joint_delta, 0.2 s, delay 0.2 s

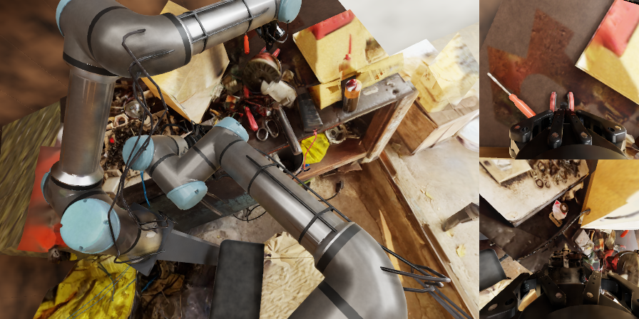R joints 158 -16 24 -108 -118 155, 336 396 55, 50 -4 -87, 87 4 49, 78. L joints 74 -38 61 -107 -90 -181, 775 392 41, -10 3 -99, -25 -97 0, 0. Camera 110 5 793, 27 35 -90, 42 -88 -22

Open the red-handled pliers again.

R501505493505501501477 L500501500500500500500
